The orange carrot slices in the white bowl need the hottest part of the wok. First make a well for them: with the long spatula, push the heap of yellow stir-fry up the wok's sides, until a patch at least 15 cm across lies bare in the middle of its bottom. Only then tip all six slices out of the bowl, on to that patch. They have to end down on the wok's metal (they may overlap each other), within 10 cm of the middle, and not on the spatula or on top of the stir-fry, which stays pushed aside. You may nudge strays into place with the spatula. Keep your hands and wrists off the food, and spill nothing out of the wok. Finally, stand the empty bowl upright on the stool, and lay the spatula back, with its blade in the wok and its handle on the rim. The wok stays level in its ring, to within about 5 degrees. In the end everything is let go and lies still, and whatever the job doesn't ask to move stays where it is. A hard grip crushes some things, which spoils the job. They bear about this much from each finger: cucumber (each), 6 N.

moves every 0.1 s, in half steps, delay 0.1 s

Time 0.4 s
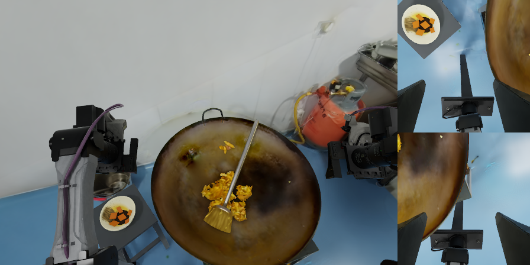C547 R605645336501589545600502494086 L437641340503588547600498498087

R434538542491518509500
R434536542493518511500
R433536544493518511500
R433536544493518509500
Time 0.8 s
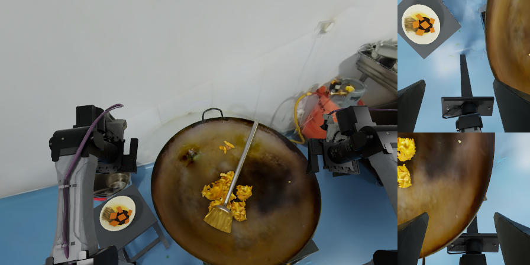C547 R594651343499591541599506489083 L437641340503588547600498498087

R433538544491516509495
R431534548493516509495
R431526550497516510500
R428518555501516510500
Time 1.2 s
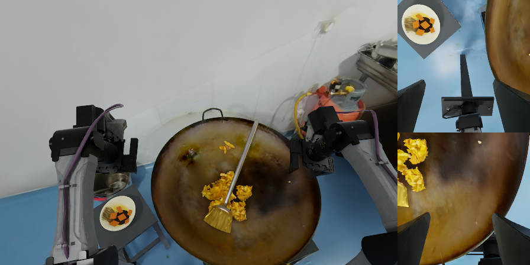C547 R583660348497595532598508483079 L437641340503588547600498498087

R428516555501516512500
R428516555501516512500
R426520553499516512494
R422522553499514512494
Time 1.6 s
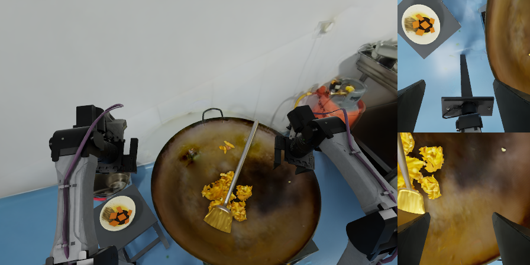C547 R572665355496596528597511477076 L437641340503588547600498498087

R424522553499512512500
R427530549499512512500
R429538547499512512500
R438532539501510512500
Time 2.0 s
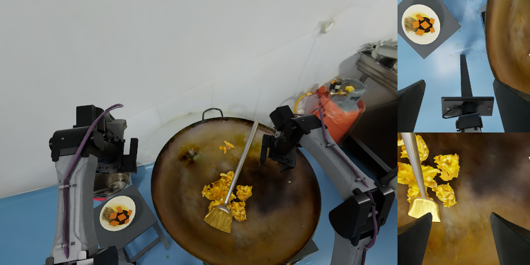C547 R563673361494597525595513472073 L437641340503588547600498498087

R440536537501510512500
R438540539501508512500
R445536533499508510500
R443544531497508510495
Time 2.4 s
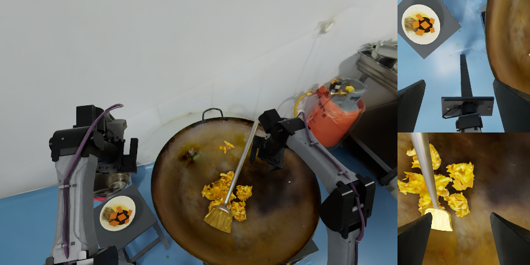C547 R555681366492597524594515468073 L437641340503588547600498498087

R444538535499508512495
R444534537501506512500
R457520525501504510500
R460514523503504508500
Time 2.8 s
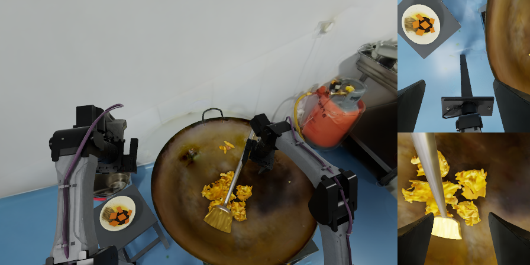C547 R550689369490597521592517465069 L437641340503588547600498498087

R461508525505504507500
R461510527505504507500
R464512522503502508500
R468510520503502508500
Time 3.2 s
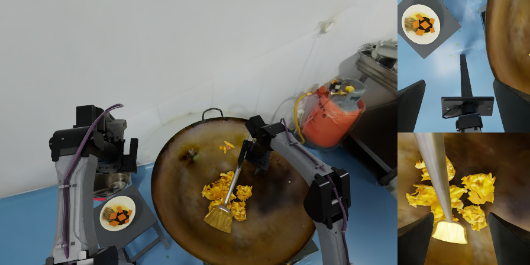C547 R547692371489597520591518463069 L437641340503588547600498498087

R468506520503502508500
R468504520503502508500
R468504520505502507500
R470506520505502505500
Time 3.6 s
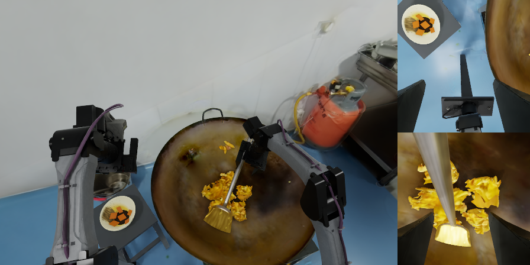C547 R545695372488597520591519462069 L437641340503588547600498498087

R474502517503500506500
R478498515
R481496510
R483492508
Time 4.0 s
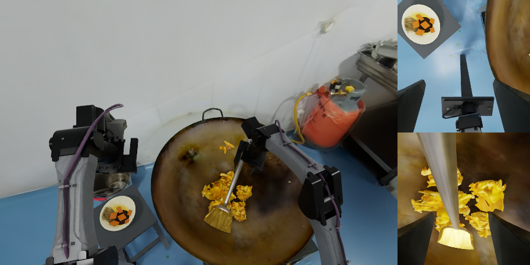C547 R544696373487597520591520462069 L437641340503588547600498498087

R483492508
R483492508
R487496506
R490500503
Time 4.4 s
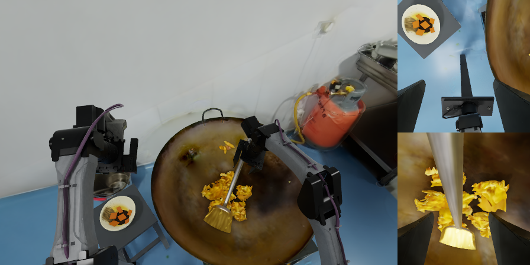C547 R542695374486597521590521463069 L437641340503588547600498498087

R494502503
hold
hold
hold
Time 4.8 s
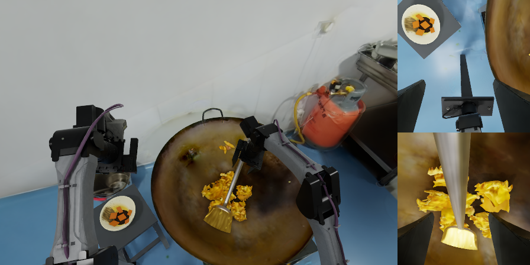C547 R542695374485597521590522463069 L437641340503588547600498498087

hold
R496514502
R493528505
R491538505500500502500
R498538498
R503540490494500499500
R503540490494500497500
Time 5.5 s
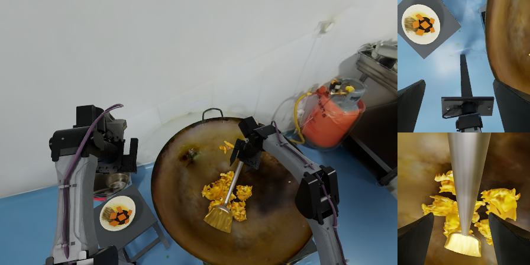C547 R540697377483595525590525464069 L437641340503588547600498498087

R503540490494500497500
R501540490494500499500
R503542490494500499500
R503542488492500497500
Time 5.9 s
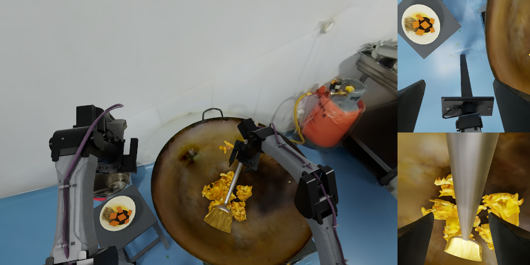C547 R539700377483595525590526464069 L437641340503588547600498498087

R505540487492500497500
R505532487494500497500
R505524489
R505520487494500499500
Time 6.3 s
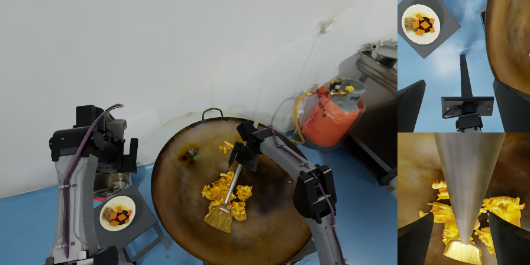C547 R539703377483596524590525464069 L437641340503588547600498498087

R505520487494500499500
R507520487494500499500
R507520489
R505516491
R504510496
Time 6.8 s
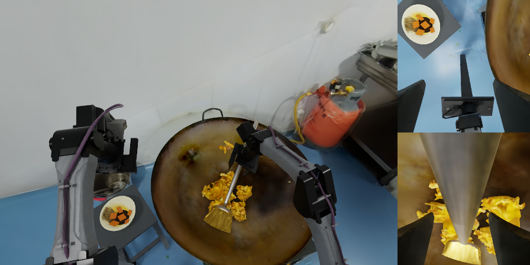C547 R539704376483596522590524463069 L437641340503588547600498498087

R504506498
R504504498
R502504498
R504504498
R502504498
R502504498
R502504498
R504504498
R504504498
R502504498
R504504498
R504502498500500498460
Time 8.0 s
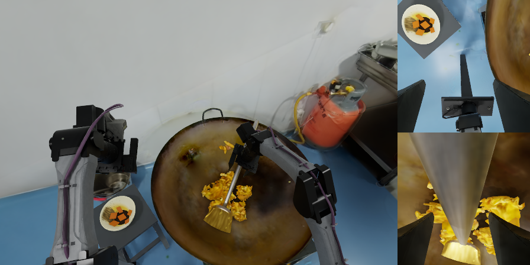C547 R539705376483596522590524463069 L437641340503588547600498498087

R504504498500500498460
R504502498500500498460
R502502498498500500470
R502502498498500500479
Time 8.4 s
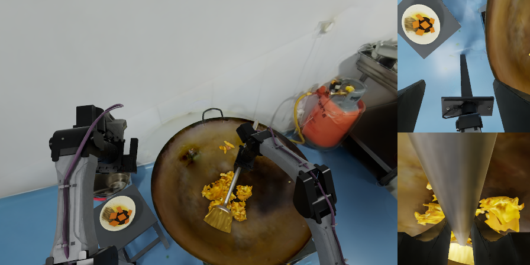C547 R539705376484596522590523463020 L437641340503588547600498498087

R500500498498500500481
R500500498498500500481
R500500498498500500481
R503470492
R506440485
R508410483
R503386490507500507490
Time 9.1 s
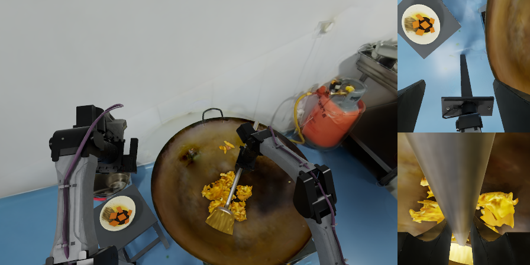C547 R541703372488598516591518463021 L437641340503588547600498498087

R491366505523496509490
R482346520540490511490
R483350528542492511490
R479336527554486510490
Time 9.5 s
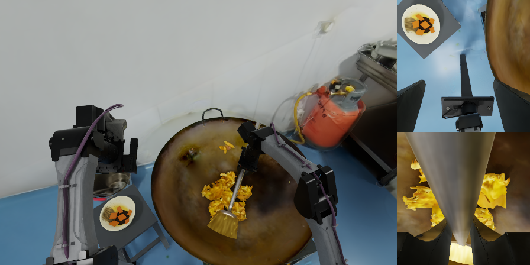C547 R541697370487598515591518463021 L437641340503588547600498498087

R481360524547486509490
R480360518553480506490
R485364512555478502490
R485360510560474499490
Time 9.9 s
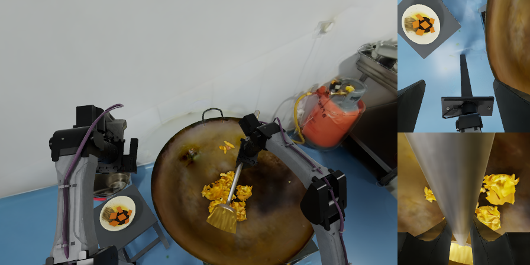C547 R538686372481593531593527474021 L437641340503588547600498498087

R485352508562472497490
R485350508564472498490
R489356507564474498490
R492362503564474497490
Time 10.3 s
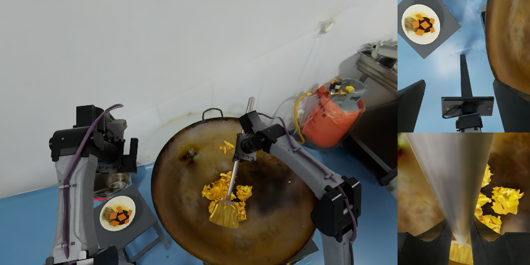C547 R533674374475583549595532495021 L437641340503588547600498498087

R492366501564474497490
R490366501564474497490
R492368499564476497490
R492370499564476497490
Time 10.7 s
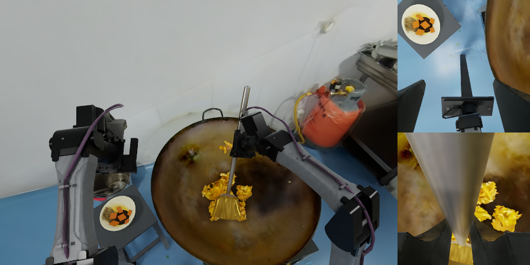C547 R529665375467569564594530516021 L437641340503588547600498498087

R494372497562476497490
R494372497562476497490
R493376495564476497490
R491378493564476498490
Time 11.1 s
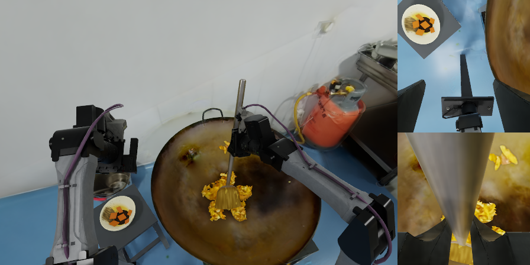C547 R527658376459552574591523534021 L437641340503588547600498498087

R489380489562476499490
R488382487562474499490
R486384486563474501490
R486386484563472501490
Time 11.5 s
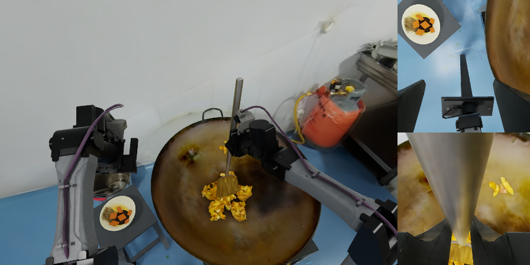C547 R524653378450534580586511550021 L437641340503588547600498498087

R486390482563472501490
R484392480563472501490
R486396480561474501490
R488398481559476501490
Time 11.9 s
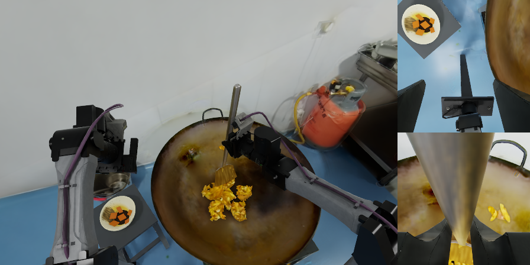C547 R520650378438516577578498563021 L437641340503588547600498498087

R494400483551482502490
R494404483551482502490
R494408485553480504490
R496414486547484505490
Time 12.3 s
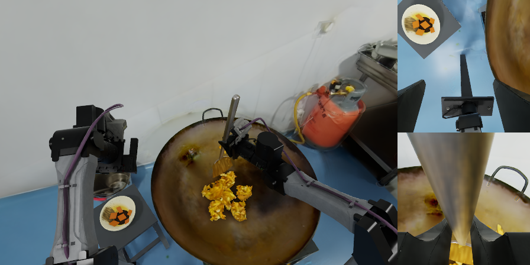C547 R516645376430501571570485570021 L437641340503588547600498498087

R501428490532490502490
R507440495522498501490
R510440497519502504490
R512440499517502504490
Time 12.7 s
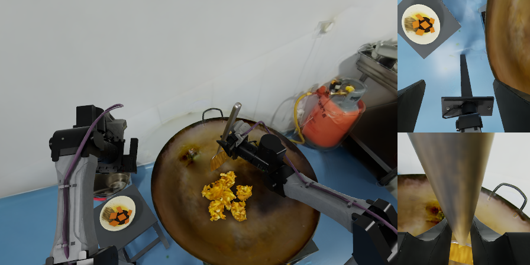C547 R515644375426497567566479572021 L437641340503588547600498498087

R512438501517504506490
R510438499515504506490
R508442499513502507490
R508448497511502505490
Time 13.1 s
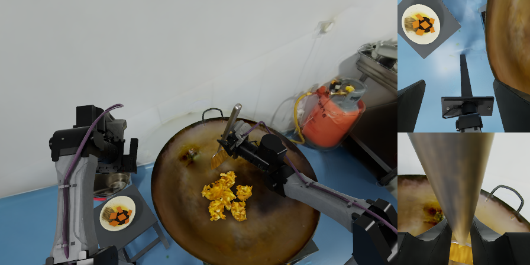C547 R515643375426495567566477571021 L437641340503588547600498498087

R506452497511502505490
R504458498509502505490
R500472500504500504490
R500486502
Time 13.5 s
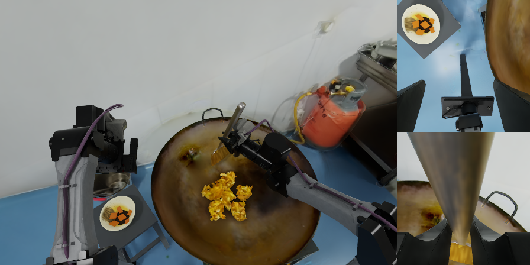C547 R516637375426490567567475570021 L437641340503588547600498498087

hold
R500504502
R500504502
R500504502
R500504502
R500504500
R498504500
R498504500
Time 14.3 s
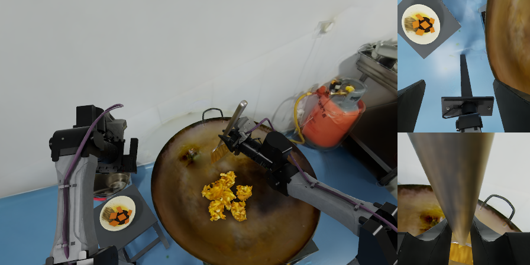C547 R516636375426490567567475570021 L437641340503588547600498498087

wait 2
R495504493500492502490
R492506487498484502490
R492508481498476502490
R487514475496470502490
R484542488496474500490
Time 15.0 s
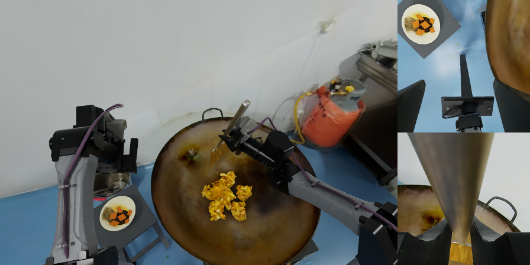C547 R516635374422488562562475574021 L437641340503588547600498498087

R482574502494482501490
R482608514490488497490
R484646520483492492490
R494654515479494490490
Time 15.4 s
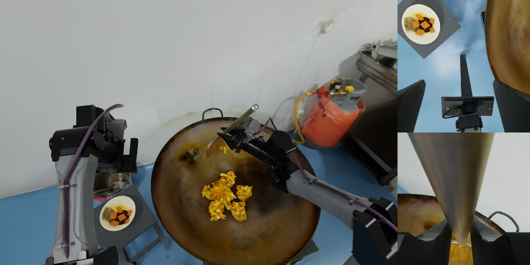C547 R514636375418481555558472577021 L437641340503588547600497498087

R501642508479496490490
R511620493483496492490
R518606484485496494490
R525602473483496494490
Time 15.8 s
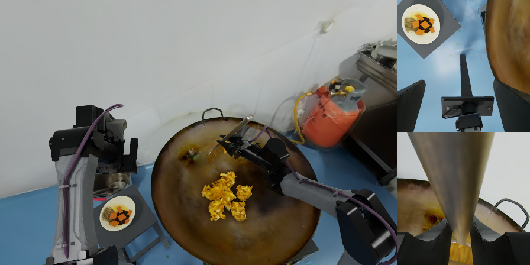C547 R516647376418483555557473577021 L437641340503588547600497498087

R528596466483496492490
R537590455485494494490
R546574446489494495490
R553560437492494497490
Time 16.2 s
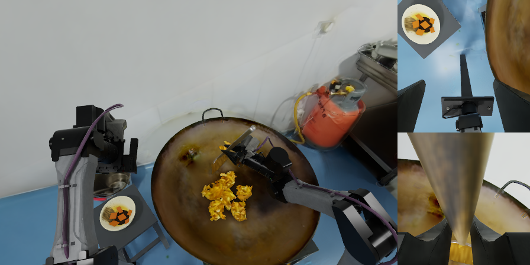C547 R522657372417487554556475579021 L437641340503588547600497498087

R557560435490494497490
R556556431490494497490
R556552429490492497490
R556546427487492495490
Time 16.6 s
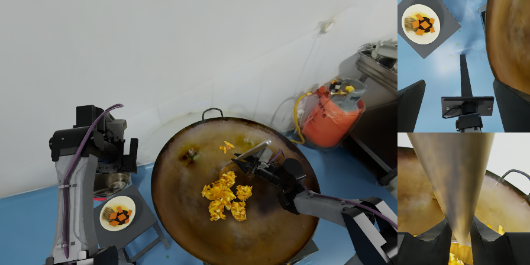C547 R531661364417487554555474579021 L437641340503588547600497498087

R556544427487492495490
R552540427485494494490
R548542430483494492490
R543544437479494488490
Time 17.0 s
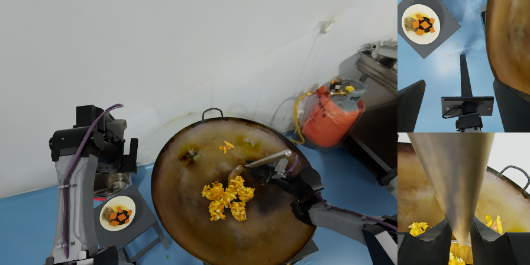C547 R540659355416487553554473580021 L437641340503588547600497498087

R538546445476496487490
R531542452474496483490
R525540455474496481490
R520540463471498479490
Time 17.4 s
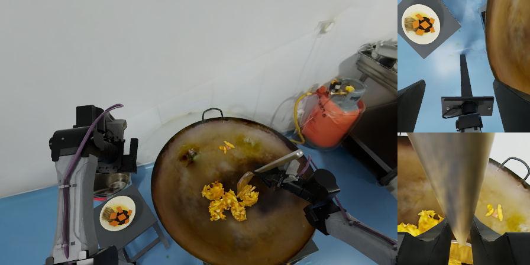C547 R546656348416496554553475581021 L437641340503588547600497498087

R517540472469500479490
R515538476469500479490
R518542480467502478490
R518546482463504478490
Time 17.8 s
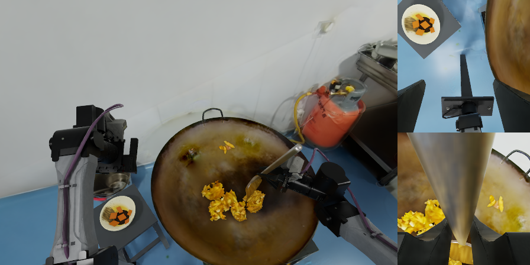C547 R548651345415508553549474583021 L437641340503588547600497498087

R518552484461506478490
R519560488459508477490
R517560490459508479490
R513560490461508480490
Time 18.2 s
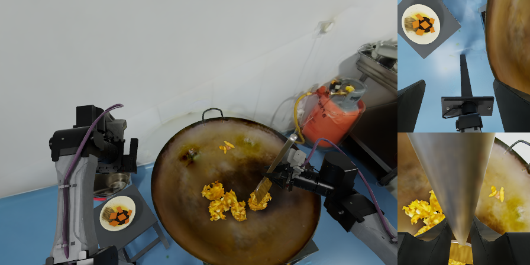C547 R551649341418524553549479585021 L437641340503588547600497498087

R509550495468506482490
R499518510489502491490
R493522513498500498490
R487530514500496504490
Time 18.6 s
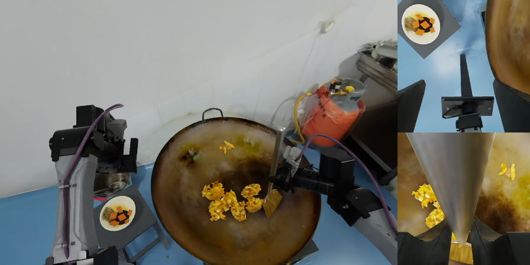C547 R553651341422533554551484584021 L437641340503588547600497498087

R485536508499496506490
R484554500493494507490
R483564494487494508490
R477552493487492508490
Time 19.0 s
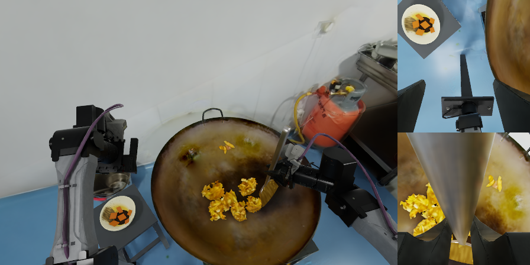C547 R552648345421524557552478582021 L437641340503588547600497498087

R473540493489492509490
R461518496491492509490
R453506497489490509490
R450494506489494511490
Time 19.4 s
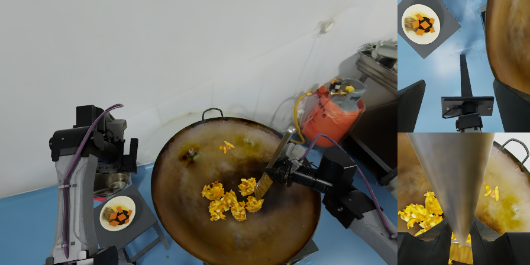C547 R548645345419518555552478583021 L437641340503588547600497498087

R452472520498502514490
R454474538502516518490
R458494551500528520490
R475522543491524513490
